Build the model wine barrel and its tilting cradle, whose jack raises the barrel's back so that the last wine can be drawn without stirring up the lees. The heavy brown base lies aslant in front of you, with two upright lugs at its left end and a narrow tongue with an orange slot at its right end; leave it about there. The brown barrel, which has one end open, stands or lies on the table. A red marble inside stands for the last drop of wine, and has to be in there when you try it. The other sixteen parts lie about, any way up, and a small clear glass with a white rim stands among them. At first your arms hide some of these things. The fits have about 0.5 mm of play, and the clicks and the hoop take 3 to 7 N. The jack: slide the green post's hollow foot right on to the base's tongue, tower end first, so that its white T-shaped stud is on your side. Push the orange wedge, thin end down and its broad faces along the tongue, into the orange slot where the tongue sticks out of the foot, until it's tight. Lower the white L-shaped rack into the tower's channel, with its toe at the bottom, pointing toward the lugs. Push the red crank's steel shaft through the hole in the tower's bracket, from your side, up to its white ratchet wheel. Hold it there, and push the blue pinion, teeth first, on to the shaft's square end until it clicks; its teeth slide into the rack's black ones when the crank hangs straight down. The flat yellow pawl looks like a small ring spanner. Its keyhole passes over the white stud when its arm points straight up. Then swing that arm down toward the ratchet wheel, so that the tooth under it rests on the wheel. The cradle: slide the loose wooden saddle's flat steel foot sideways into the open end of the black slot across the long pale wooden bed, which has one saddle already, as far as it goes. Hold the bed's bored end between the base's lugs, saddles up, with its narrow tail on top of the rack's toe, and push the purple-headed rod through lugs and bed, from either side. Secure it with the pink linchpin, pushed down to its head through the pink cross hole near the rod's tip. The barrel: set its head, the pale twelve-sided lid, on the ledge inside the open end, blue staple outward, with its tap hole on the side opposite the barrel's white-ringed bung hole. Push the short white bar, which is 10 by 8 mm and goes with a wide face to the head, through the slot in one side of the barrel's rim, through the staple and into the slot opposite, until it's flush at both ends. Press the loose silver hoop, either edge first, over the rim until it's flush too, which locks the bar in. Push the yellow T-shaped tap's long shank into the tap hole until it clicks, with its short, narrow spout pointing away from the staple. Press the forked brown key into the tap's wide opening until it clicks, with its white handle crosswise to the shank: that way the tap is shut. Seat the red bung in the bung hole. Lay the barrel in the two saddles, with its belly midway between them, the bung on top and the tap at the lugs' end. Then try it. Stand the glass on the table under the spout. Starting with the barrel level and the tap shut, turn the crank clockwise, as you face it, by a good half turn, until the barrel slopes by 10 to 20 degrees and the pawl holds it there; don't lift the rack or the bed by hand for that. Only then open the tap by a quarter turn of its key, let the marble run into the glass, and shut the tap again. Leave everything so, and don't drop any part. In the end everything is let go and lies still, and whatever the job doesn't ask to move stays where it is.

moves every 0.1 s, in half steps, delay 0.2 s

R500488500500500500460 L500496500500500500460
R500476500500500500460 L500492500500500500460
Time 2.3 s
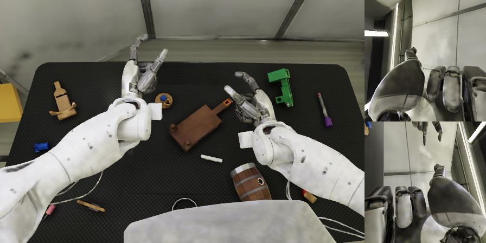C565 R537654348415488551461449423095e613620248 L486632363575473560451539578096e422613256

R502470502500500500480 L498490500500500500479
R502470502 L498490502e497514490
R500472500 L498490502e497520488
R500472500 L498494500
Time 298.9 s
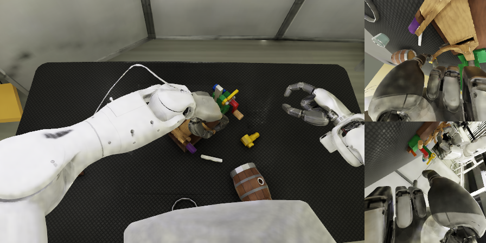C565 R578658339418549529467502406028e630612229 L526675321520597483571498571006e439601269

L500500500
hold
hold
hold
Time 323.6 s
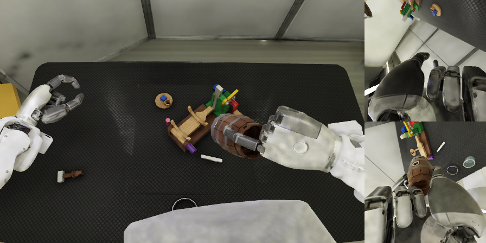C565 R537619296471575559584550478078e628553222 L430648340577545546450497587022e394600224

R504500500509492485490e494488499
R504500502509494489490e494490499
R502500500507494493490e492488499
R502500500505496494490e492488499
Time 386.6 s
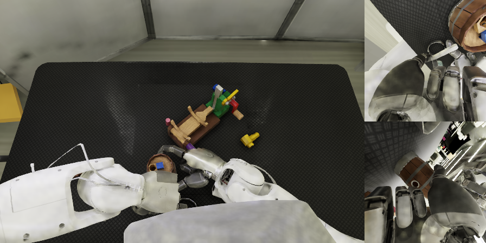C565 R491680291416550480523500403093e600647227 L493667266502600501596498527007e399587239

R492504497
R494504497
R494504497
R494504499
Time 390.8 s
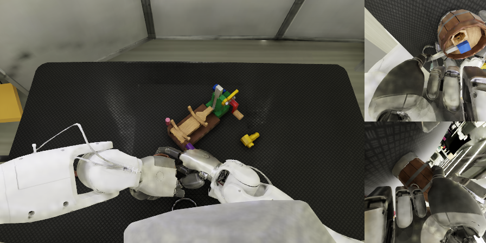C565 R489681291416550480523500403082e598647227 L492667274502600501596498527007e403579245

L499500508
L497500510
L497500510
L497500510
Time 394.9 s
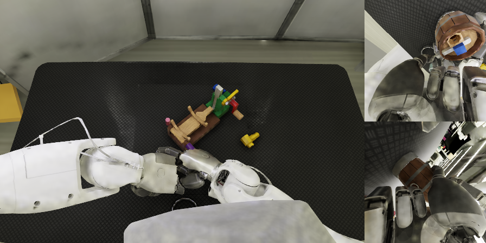C565 R489681291416550480523500403082e598647227 L492668276502600501596498527000e408573249

L506500503
L506500503
L508500503
L506500503
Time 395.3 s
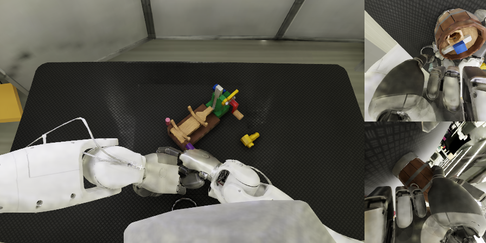C565 R489681291416550480523500403082e598647227 L493668276502600501596498527000e409573250

L502500504
L497500506
L497500506
L499500506
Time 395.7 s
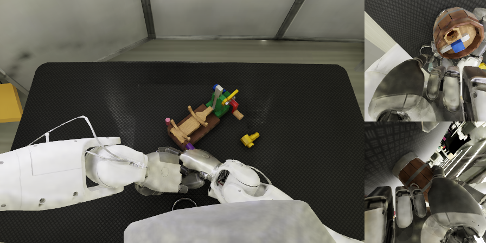C565 R489681291416550480523500403082e598647227 L494668277502600501596498527000e409573251

L499500506
L497500506
L497500508
L499500506
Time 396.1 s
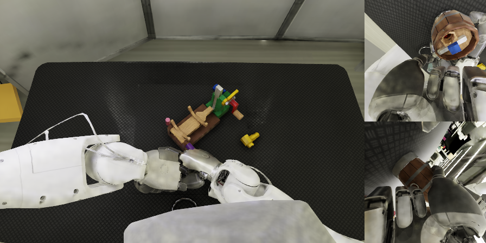C565 R489681291416550480523500403082e598647227 L493668278501600501596498527000e410573251

L499500506
L499500506
L499500506
L500500504
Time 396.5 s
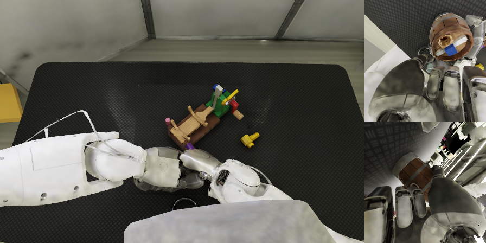C565 R489681291416550480523500403082e598647227 L493668279501600501596498527000e410573251

L500500504
L499500506
L499500506
L497500508
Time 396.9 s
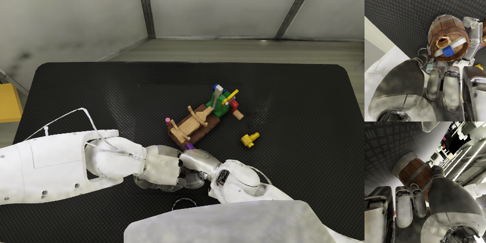C565 R489681291416550480523500403082e598647227 L493668281501600501596498527000e410573252

L497500510
L500500500
L500500500500500500500
hold
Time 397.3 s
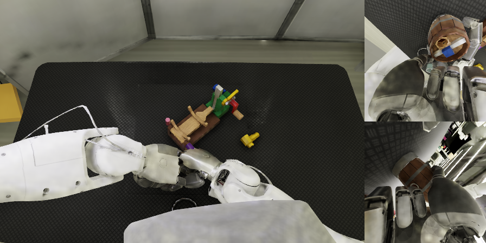C565 R489681291416550481522500402082e598647227 L493668281502600500596498526000e410573252

hold
hold
R498500498500498500514 L500500498
R498502500500498500508 L503500492
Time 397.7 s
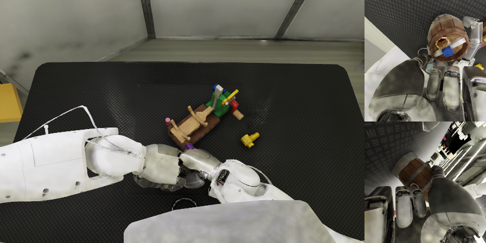C565 R489681291416550481522500403082e598647227 L493668281502600500596498526000e410573252

R498502500500500500516 L503500488
R500504500500502500508 L501500484
R502504500500500500505 L501490490
R504504500 L500480498
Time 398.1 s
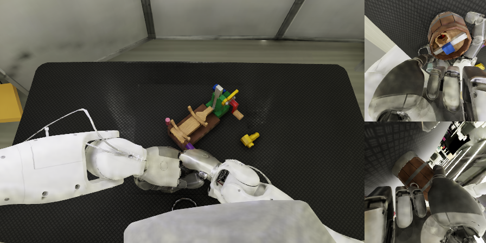C565 R489681291416550480523500403090e598647227 L493668279502600500596498526000e410573252

R508500501 L500474500
R512496503 L498474500
R512494503 L498478500
R510496503 L500480500
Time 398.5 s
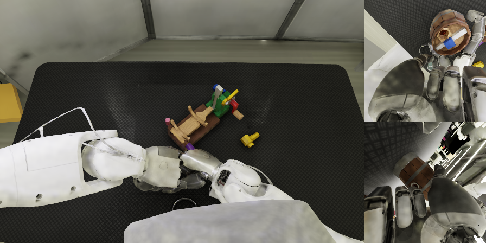C565 R490681291416550480523500403093e599647227 L493664279502600500596498527000e409571250

R508496503 L500480498
R508496503 L500480498
R508498503 L500482500
R506498503 L500484500
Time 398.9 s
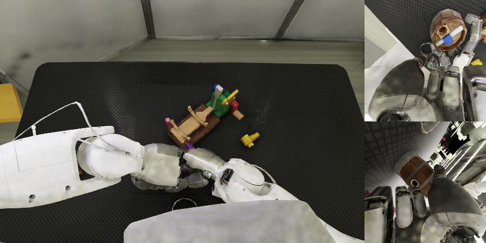C565 R491680291416550480523500403093e600646227 L493660279502600501596498527000e408570248

R506498503 L500486498e504482498
R506498503 L500486498e504482498
R504498500 L500486500
R504498500 L500490500
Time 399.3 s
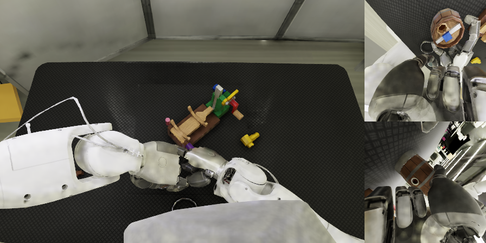C565 R493679292416550480523500403093e601646226 L493656279502600500596498527000e407567247

R504500502 L500492500
R504500502 L500492498
L500492498
R504500500 L500492498
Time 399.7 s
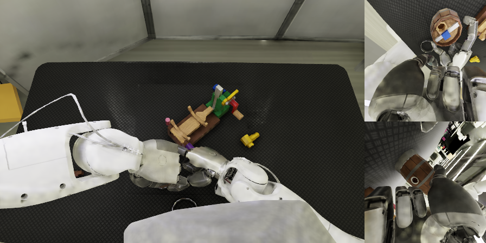C565 R494678292416550480523500403093e602646226 L493654279502600501596498527000e407566246

L498492498e504484498
R504500502 L498492500e506484499
L502492500
R502498500 L500492498
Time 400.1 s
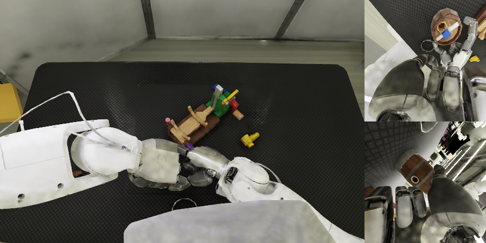C565 R494678292416550480523500403093e602645226 L493653278502600500596498527000e407564246

R504498500 L500492498
R504500502 L500492500
R504500502 L500492498
L500494498
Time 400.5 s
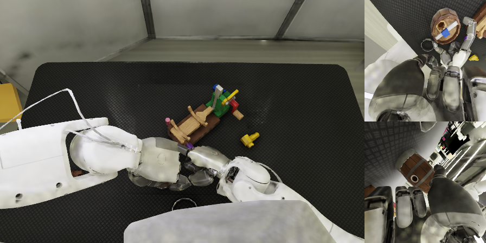C565 R495678292416550480523500403093e603645226 L493651279502600501596498527000e408563245

Le506488501
Le506488503
hold
hold
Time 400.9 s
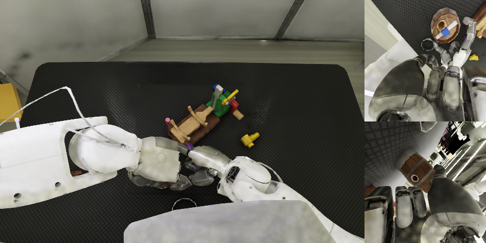C565 R495678292416550480523500403093e603645226 L493650279502600500596498527000e408562245

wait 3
L504500504498498498500e500504502
L513498513493490489500e497516506
L526494526484478479500e493532507
L534490545479468470500e491548509
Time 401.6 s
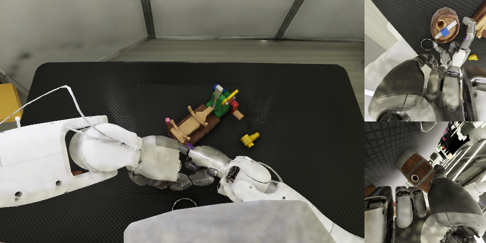C565 R495678292416550480523500403093e603645226 L494650279502600500596498527000e408562246

L533488563473458462500e489560509
L521488582468448455500e488568505
L501492602466440453500e486574497
L476498616466434451500e485578491
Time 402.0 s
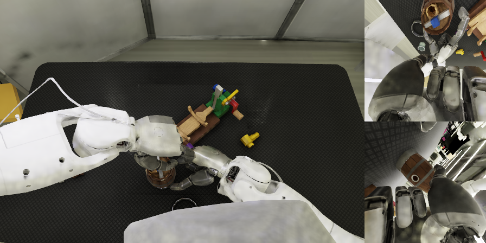C565 R495678292416550480523500403093e603645226 L501647291531594486581481555000e406573247

L443506623466430451500e486576481
L409518624468428455500e484570475
L381532616471428459500e487564469
L363540600475430464500e487554467
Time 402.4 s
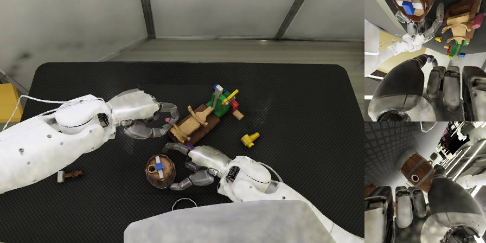C565 R495678292416550480523500403093e603645226 L493646317569572491535478591000e403589245

L357546578479436470500e489544467
L367544555484446479500e490534471
L393536533487460485500e492522477
L434520516493476491500e495512486
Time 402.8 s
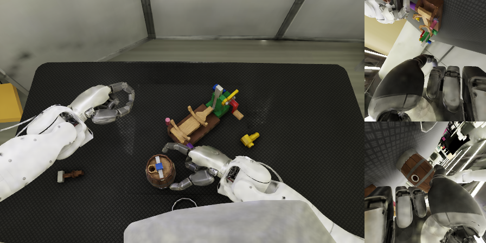C565 R495678292416550480523500403093e603645226 L468653335583554515488491599000e401599239

L475508506498492498500e498506496
L496502502
hold
hold
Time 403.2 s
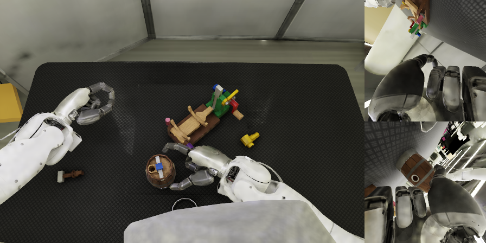C565 R495678292416550480523500403093e603645226 L453658340582549529468498595000e400602236

hold
R500454500
R500406500
R502438502
R502488500
hold
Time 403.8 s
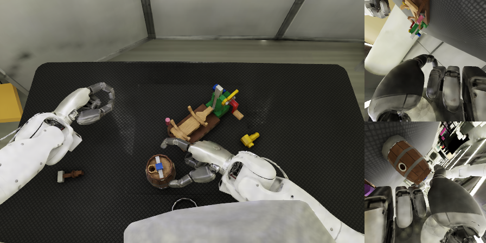C565 R495667292416550480523500403093e605643227 L453658340582549528469498595000e400602236

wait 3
R500488500502496498500e503496506
R496458496508486497500e512480525
R495422486515474493500e520462544
R502400474519466488500e527444557
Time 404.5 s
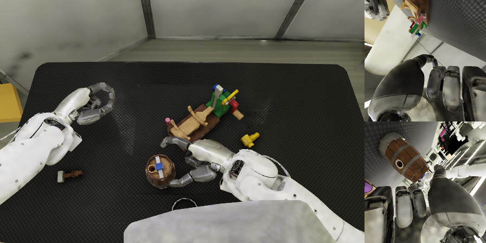C565 R495664292417551478526501403093e606641229 L453658340582549528469498595000e400602236

R509396463522460482500e531432559
R518404455522460478500e529426553
R524422454520466478500e529428541
R524444460516474481500e524440528
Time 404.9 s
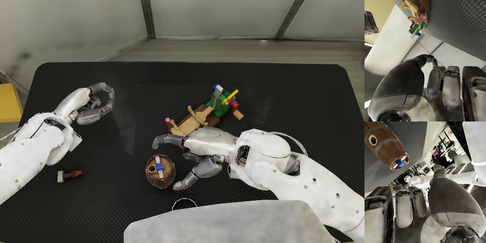C565 R496644285430563466551510415093e612630239 L453658340582549528469498595000e400602236

R516468473509484489500e513464515
R507488491503494494500e506486505
hold
hold
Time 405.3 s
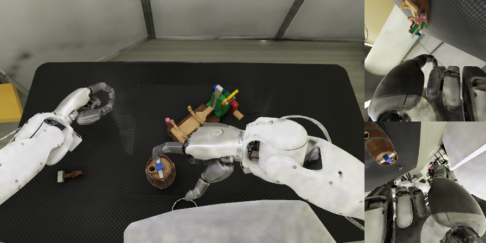C565 R499634278444573462565510425093e616620245 L453658340582549528469498595000e400602236

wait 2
R500510498e500498500
R498536496502494496500e500492504
R501568492505488490500e499486512
R507594487507484485500e499480516
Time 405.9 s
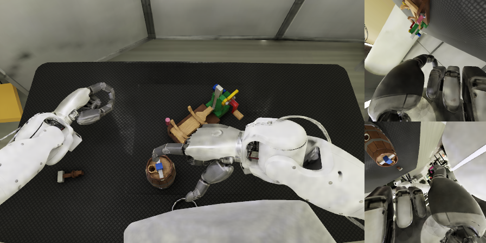C565 R499636278445574461566510426093e616619245 L453658340582549528469498595000e400602236

R520610482510480483500e501476516
R534614479510478481500e501474514
R544606480508478481500e501476512
R544584482505482484500e501480510
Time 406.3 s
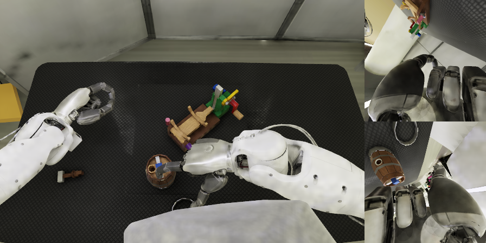C565 R501654275457581459575506434093e616615248 L453658340582549528469498595000e400602236

R529550489503488490500e501488506
R512518497e500496502
hold
hold
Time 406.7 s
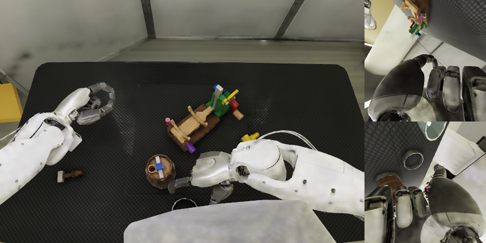C565 R510672271473587458583499444093e616612250 L453658340582549528469498595000e400602236

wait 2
R498530504e494514499
R498588504e478538498
R501600494e476542498
R501550492e488520497
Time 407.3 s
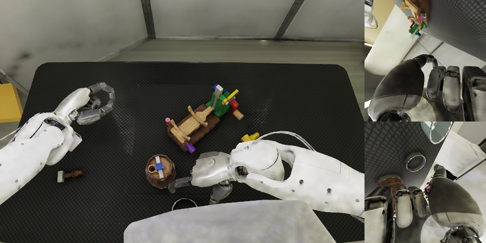C565 R510677272473587459583500444093e615613250 L453658340582549528469498595000e400602236

R498510498
hold
hold
hold
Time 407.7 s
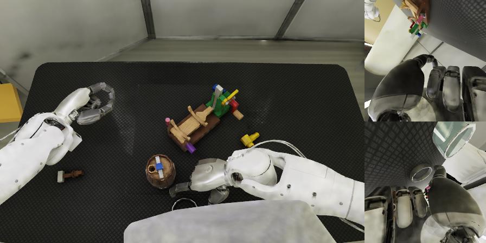C565 R510687271473587458583499445093e612618250 L453658340582549528469498595000e400602236

R497510494
R493520489
R493522489500502502500
R491522489
R493520489500500500495
R493516489500500500495
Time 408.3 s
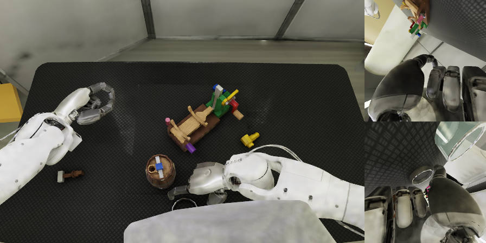C565 R508690269472586458583500444093e611620250 L453658340582549528469498595000e400602236

R495512493
R496508496
R496502498500500500491
R498498500500500500491
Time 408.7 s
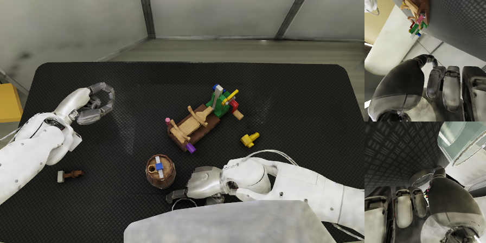C565 R507693267472586458583500444090e610622249 L453658340582549528469498595000e400602236

R498498500500500500490
R498498500500500498494
R500498500500500498460
R502500498500500500460
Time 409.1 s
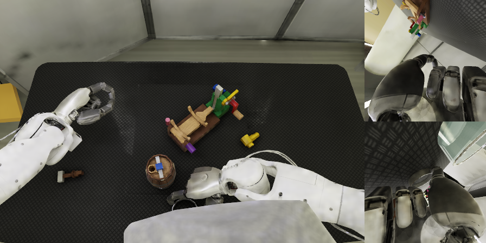C565 R507693267471586458583500444077e609622249 L453658340582549528469498595000e400602236

R502500498500500500460
R502500500500500500460
R500490500500500500460
R500480500
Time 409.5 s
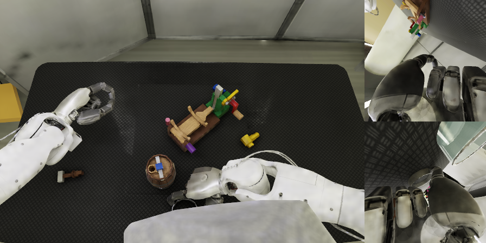C565 R507693267472586458583500444074e610621249 L453658340582549528469498595000e400602236

R500440502
R502404502
R502390502
R502392502
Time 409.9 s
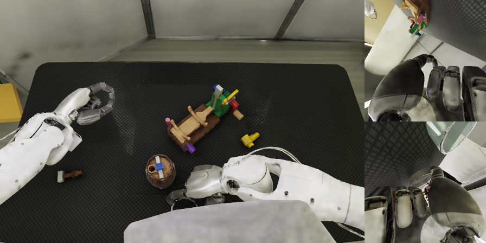C565 R507684267472586458583500445074e612618249 L453658340582549528469498595000e400602236

R502392502
R502392502
R502438502
R502486502
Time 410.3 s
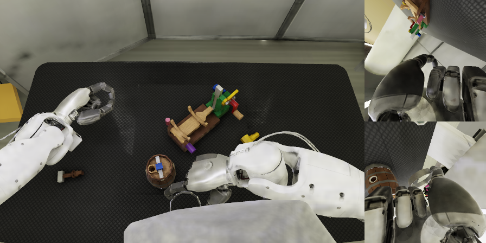C565 R507660267472586458583500444074e617610249 L453658340582549528469498595000e400602236

hold
hold
R495502506e496506502
R480504520506500499490e481524508
R462504541510500499490e461548513
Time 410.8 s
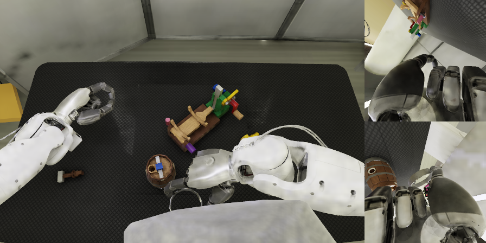C565 R507655267472586458583500444074e618608250 L453658340582549528469498595000e400602236

R447504556510504501490e445568511
R442506563508510503490e433580504
R446508568502516504490e426586494
R454514564496520504490e425582483
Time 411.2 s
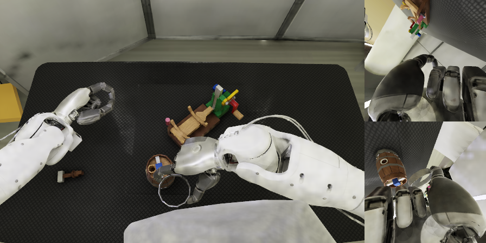C565 R500656276472589465582503443074e610617252 L453658340582549528469498595000e400602236

R467520551490522503490e432572476
R481522536488520503490e446556475
R490516519490512501490e465532483
R495506506e487512493
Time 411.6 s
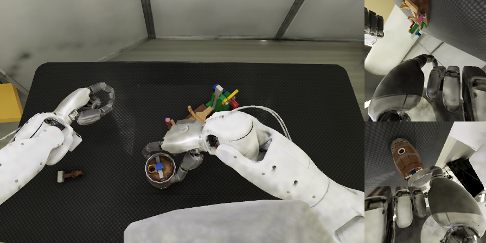C565 R491660291464588468572503430074e594635249 L453658340582549528469498595000e400602236

hold
hold
hold
hold
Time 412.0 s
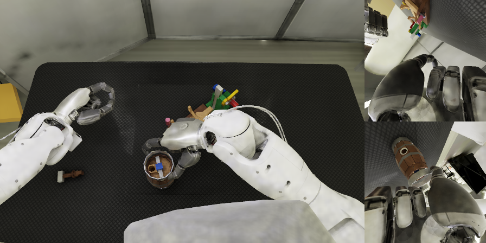C565 R490661293463587466569501428074e591638247 L453658340582549528469498595000e400602236

R500504500
R500506500
R500508500
R502508500
R502506500
R500506502e507490507
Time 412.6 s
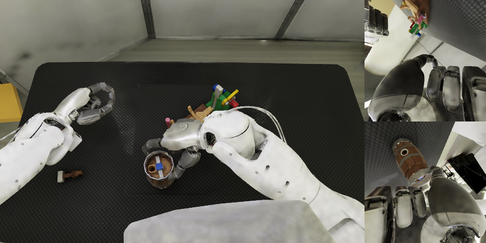C565 R490662292463586466569501428074e591638247 L453658340582549528469498595000e400602236

R500508502e507488509
R502504502
R500504500
R500506500
